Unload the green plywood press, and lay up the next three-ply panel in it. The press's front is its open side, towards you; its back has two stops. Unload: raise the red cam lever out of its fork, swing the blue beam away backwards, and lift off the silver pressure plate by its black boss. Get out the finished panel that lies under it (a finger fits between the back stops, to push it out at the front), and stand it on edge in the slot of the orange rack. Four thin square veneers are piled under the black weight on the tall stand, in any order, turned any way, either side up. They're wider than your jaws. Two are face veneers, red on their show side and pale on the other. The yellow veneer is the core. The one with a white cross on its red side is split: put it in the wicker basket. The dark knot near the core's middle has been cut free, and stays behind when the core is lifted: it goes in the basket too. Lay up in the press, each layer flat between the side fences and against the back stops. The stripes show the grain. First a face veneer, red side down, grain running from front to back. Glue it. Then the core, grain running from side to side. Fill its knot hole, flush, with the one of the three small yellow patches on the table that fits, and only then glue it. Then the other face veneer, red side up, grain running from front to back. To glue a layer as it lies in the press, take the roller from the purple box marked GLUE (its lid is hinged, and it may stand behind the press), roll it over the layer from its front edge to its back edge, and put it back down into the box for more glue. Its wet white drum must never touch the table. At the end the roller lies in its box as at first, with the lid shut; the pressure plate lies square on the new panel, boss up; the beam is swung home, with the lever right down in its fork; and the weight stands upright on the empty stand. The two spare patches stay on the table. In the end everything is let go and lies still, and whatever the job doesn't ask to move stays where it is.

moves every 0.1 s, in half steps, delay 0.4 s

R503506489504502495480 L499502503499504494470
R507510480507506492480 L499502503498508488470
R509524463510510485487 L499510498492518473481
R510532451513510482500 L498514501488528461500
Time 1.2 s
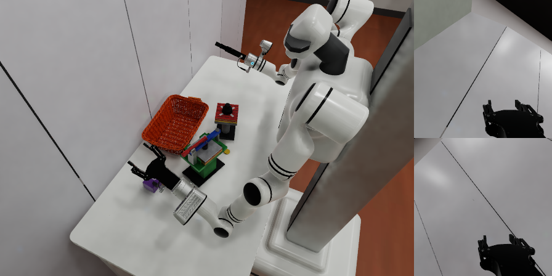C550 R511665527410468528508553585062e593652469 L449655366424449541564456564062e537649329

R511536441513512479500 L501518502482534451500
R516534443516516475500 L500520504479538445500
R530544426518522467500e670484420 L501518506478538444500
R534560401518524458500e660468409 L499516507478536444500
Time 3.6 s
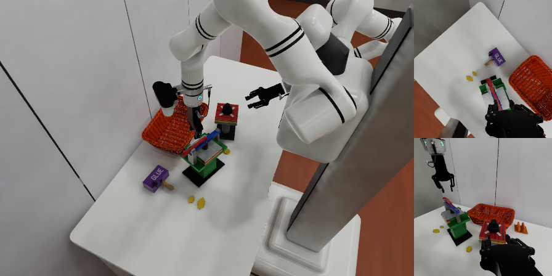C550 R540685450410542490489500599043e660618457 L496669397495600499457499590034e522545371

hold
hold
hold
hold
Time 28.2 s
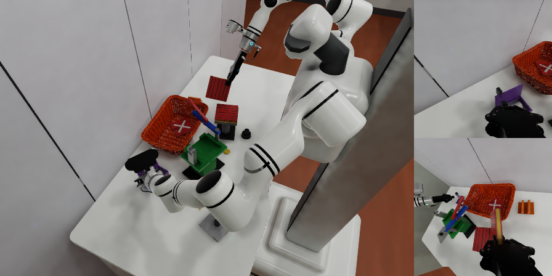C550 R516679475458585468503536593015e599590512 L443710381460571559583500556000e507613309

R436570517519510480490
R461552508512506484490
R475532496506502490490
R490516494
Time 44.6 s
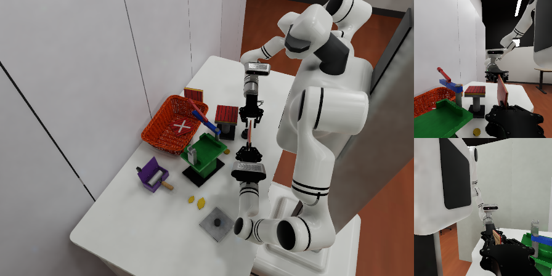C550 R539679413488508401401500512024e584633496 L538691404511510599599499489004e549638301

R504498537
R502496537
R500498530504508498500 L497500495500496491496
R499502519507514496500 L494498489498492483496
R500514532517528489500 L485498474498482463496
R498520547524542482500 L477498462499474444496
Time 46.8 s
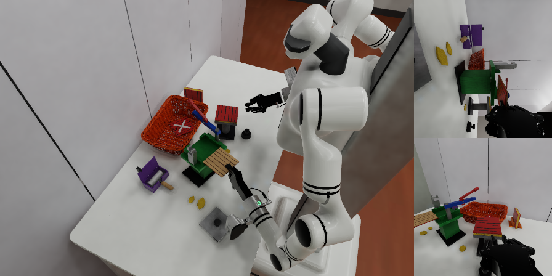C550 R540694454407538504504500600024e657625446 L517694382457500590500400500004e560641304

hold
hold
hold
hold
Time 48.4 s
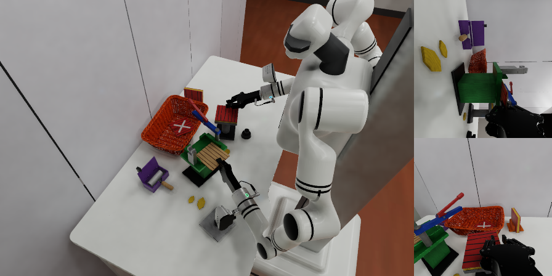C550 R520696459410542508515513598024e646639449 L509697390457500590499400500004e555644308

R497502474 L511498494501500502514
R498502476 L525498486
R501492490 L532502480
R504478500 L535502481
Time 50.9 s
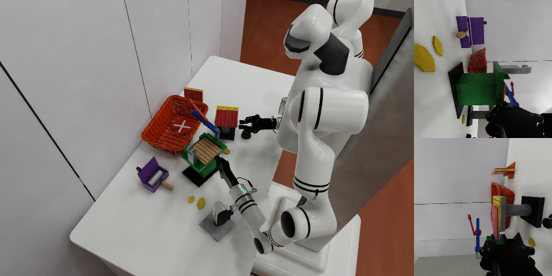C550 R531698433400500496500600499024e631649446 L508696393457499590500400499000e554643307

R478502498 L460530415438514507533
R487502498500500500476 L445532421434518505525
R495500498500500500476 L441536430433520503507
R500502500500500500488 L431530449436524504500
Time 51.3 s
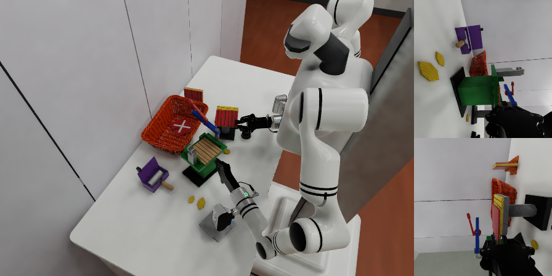C550 R527698433400500491500600500024e629650449 L507696384459516590503402518007e553633297

Re496502514 L426532461438526504500
R498494501e504498516 L421528482443530509500
R499486503 L419528494444532510500
R534474511501504493496 L418520513446532514500
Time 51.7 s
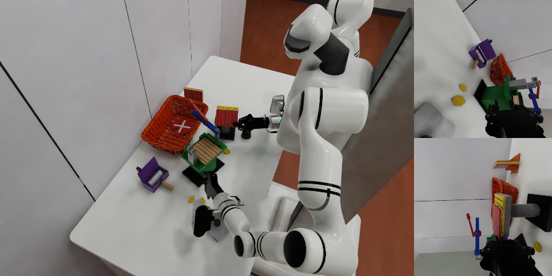C550 R525698432400500491500600500005e629650449 L495703371470554579509420559032e538613287

R566464516501506486496 L418514525450534516500
R606480531501510477496 L423512538454532516500
R625496536499510473496 L426512543455530518500
R631514539494512469496 L441510551459528516500
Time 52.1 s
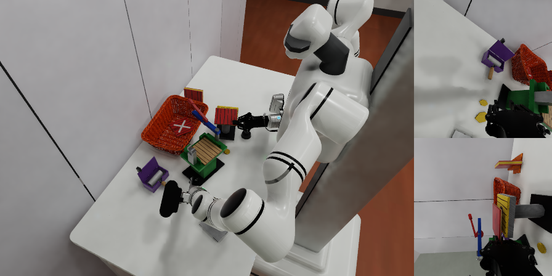C550 R525693433400500492500600500005e634646451 L482711368482582555526450583032e512597300

R629524543493512467496 L452510554460526515500
R626538542491512466496 L468506545472518511500
R623544541490514465496 L483504539482514508500
R619548542490516465496 L494504515490506503500
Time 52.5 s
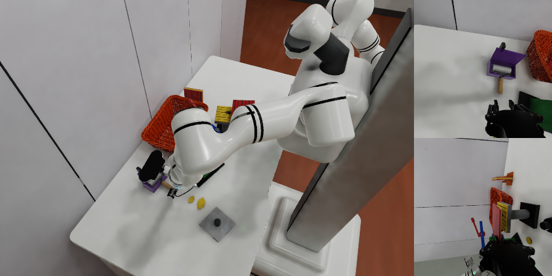C550 R547689440401515500515599499005e652631452 L469716372482595527545483588032e495587332

R617552543488516466496 L499500510
R618554544488516466496
R616554545490516465496 L496498497
R606550539490514469496
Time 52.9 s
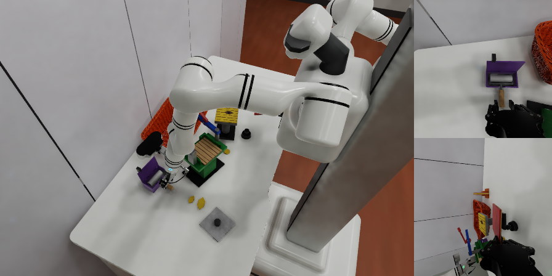C550 R574698450409541508539591488005e662614453 L464717378479597514553499585032e494584358

R594544533492512473496
R565532523495508482496e504484495
R542520513496506489496e502490492
R520510503499504494496
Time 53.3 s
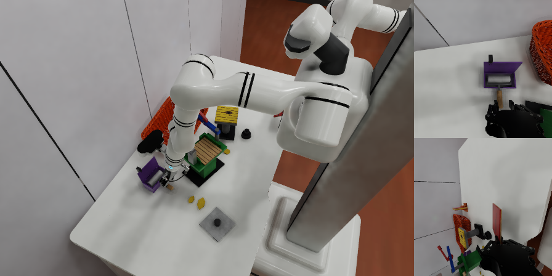C550 R593707458420558513555580477005e664607454 L464717378479597514553499585032e494584359

R506504499
R504502500
hold
hold
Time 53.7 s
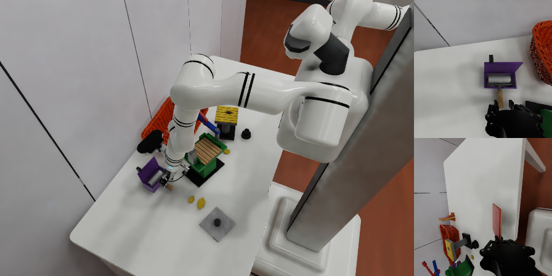C550 R602712462426566514561574473005e665604454 L464717378478597514553499585032e494584359

hold
hold
hold
hold
hold
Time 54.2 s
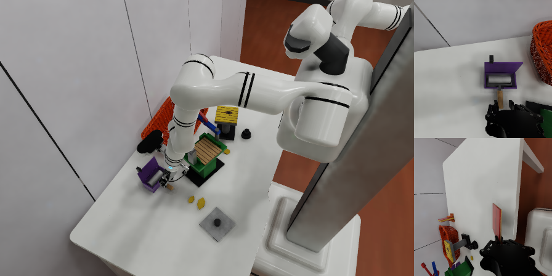C550 R603712462426566515561574473005e665604454 L464717378478597514553500585032e494584359

R500508500 L498508501
R502516499 L498516501
R501520497 L501528502
R499520498 L503534501
R497512499 L502534504
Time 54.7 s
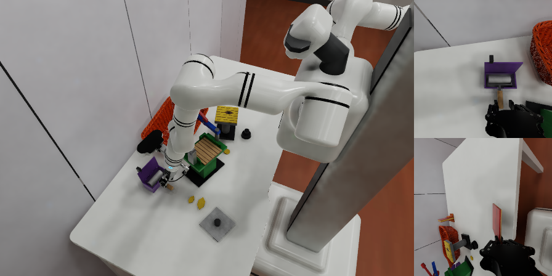C550 R603713462427566515561574473005e665605454 L463717378478597514553500585032e494585359

R496502497 L502534504
R498498496498500501514 L501530502
R499500498500500500505 L503526501
R502498499500500500508 L504514500
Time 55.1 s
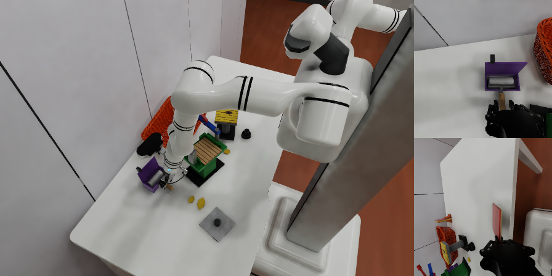C550 R604716462427566515561574473005e664608454 L462723379478596514553500585032e495591360

L507506501
R508506498500500500513 L504504500500500500475
R515516494500500500510 L502504499500500500475
R514526492500500500513 L504502500501500497484
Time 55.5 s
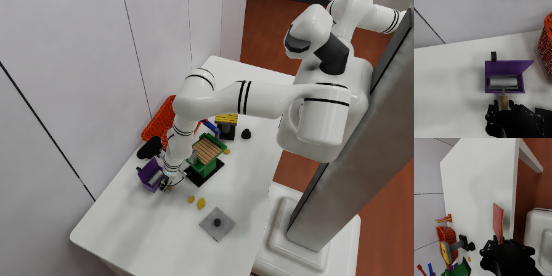C550 R604716461426566515561574472011e664609454 L462726379478597514554500584032e495594361

R508528493498500501508 L504502500499500498493
R503534496498500501508 L502496499500500500493
R500536496 L502488499500500500493
R497536495 L501462497
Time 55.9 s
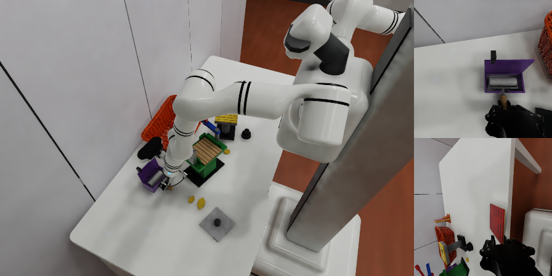C550 R607719461427566515562574473026e663612453 L462726379478597514554500584015e495595361

R495536496 L496436500
R505522493 L515422485496500497490
R516506487 L536418471494500494490
R529486470510488501500 L562418459492500490490
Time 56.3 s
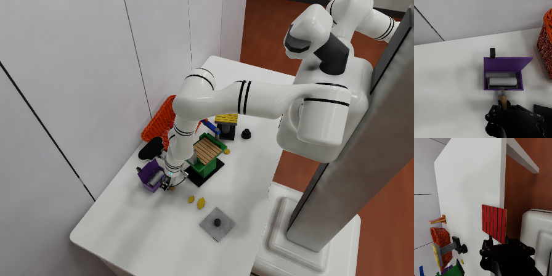C550 R608727460427567515562574472034e660619452 L464724378479597513553500585015e495590360

R533470457521478500500 L573416450491502489490
R488444454542460502492 L580418451492504490490
R442424461561444503492 L582420455493504492490
R411426483562448505495 L588424477495504491490
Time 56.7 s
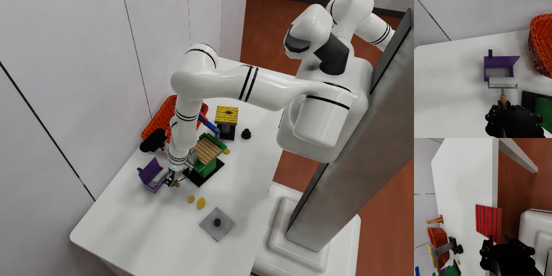C550 R612728458426566514562575478034e659622450 L474709372485598509554500584015e497575360

R405444498558454502500e515452473 L589424496496506493490
R388454505557456505500e506476469 L592440538497512495490
R385460507557458505500 L586456569497514495490
R379464508556462506500 L569484583497520495490
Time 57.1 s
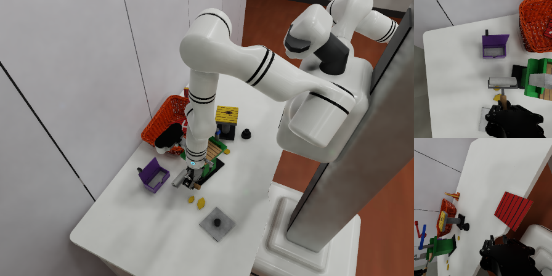C550 R601715450419558512559575530026e661616446 L493694361494600503556501583015e504558360

R376464511558464507500 L554506582496522497490
R374468512559466508500 L532512558497516499490
R371466514560466510500 L519510535497512499490
R382470515555472508500 L503504519
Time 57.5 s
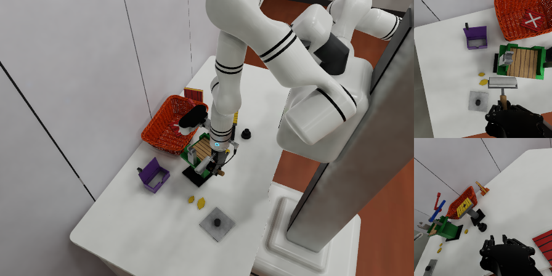C550 R576705452414550509539554575026e662613442 L512685372500600501563499578015e516549370

R395472512550476509500e471554493 L500500509
R430484509535484506500
R454486507521490505500 L496500502
R480496504509496500500 L496500502
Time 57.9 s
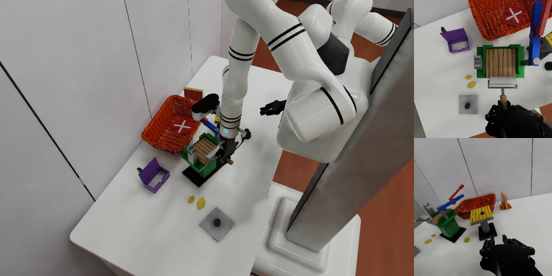C550 R550698454409541506515517597026e659620441 L517687381500600500570500572015e524550381

R493498504 L496500502
hold
hold
hold
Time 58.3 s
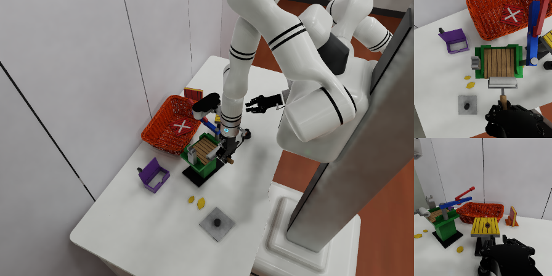C550 R540695455407537505506500600026e655626441 L517687381500600500570500572015e524551382

hold
R489500504497502499500 L499508503
R474498507495504498500 L496516502
R439494518487508498500 L498522501
R412492526480512497500 L497524499500498500490
R414498518485508497500 L500518500
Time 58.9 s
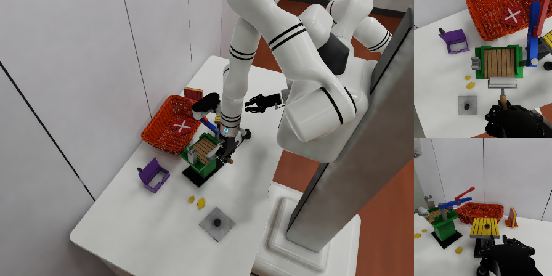C550 R539696456408538506507500600026e654628442 L516688382500600500569500572015e524551382

R430508506490506499500 L499512498
R462512498496504500500 L494508506
R484510493 L488504511
R496508484 L484502516
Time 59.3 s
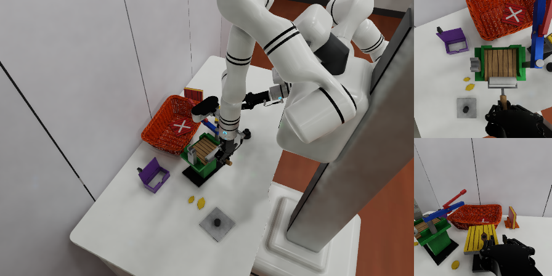C550 R525695460409541508513510599026e650634447 L516692382500600500569500573015e521554382

R495500475 L479502521
R497500470 L479502521
R498502471 L481502520
R497502474 L481502520
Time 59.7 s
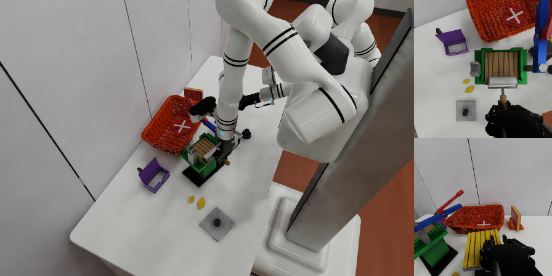C550 R520697458409541509515512598026e645639447 L513693385500600500569500573015e521556384

R496502477 L481502520
R500490491 L481502520
R505478504 L481502520
R535472510518476513500 L484502516
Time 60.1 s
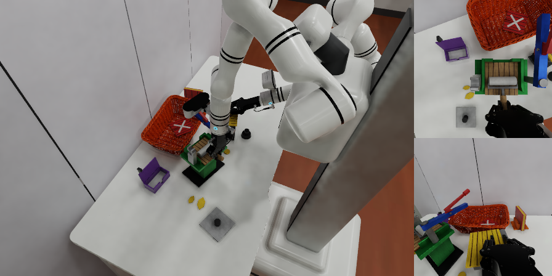C550 R519697452409541508515512598026e645639442 L508693390500600501568500573015e524558388

R566476512538452523500 L487502514
R576494509556448526500 L496490505
R565496494561454532500 L505478497
R548510476567470534500e474526457 L486460503501498502490
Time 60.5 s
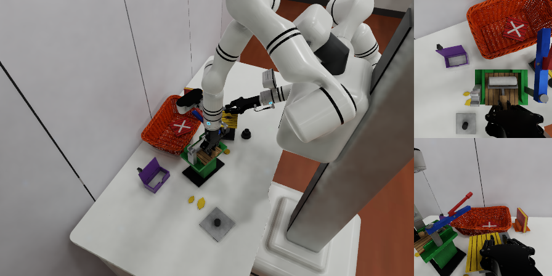C550 R521692451407536505509509599026e646638443 L503693394499600501568500573015e526560390

R531516469574480535500e455542440 L468448513503494505490
R513518454576490534500 L429456528508488510490
R504516457578496534500 L407468538508486510490
R492512445576502531500 L394506511507484508490
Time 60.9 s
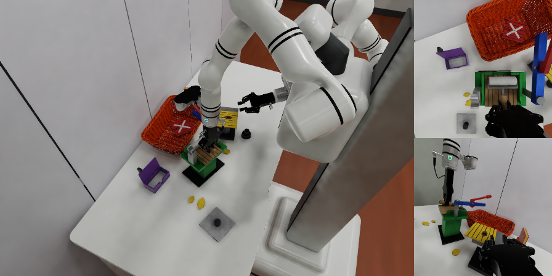C550 R535693453403519487480460589026e647637448 L502689394501600500568500573015e527559391

R486506446577506528500 L404540487505486504490
R474500446569510517500e458516466 L423566447504486503490
R468498454559516508500e482506485 L441578430505490504490
R476502472539516504500 L456590421505490504490
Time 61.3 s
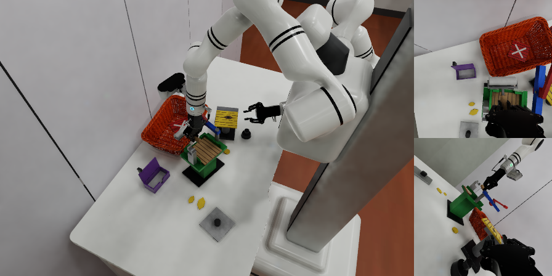C550 R538699443401505489491412547026e637644438 L484683401493600506561500579015e524560388

R485510490520512498500 L462596427504492507490
R490502499509506500500 L464590440504494507490
L466582450504496507490
L473558467504496507490
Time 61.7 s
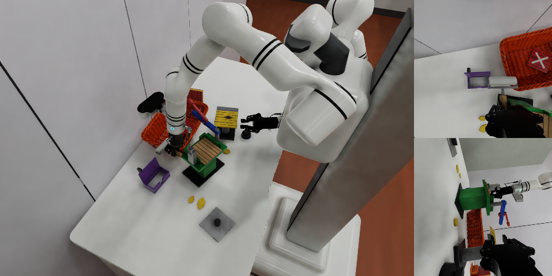C550 R533699433400500498500400504026e631647434 L470698389489599509556499583015e509571381

L486536475
Re506502515 L492514490
Re506502515 L499506498
hold
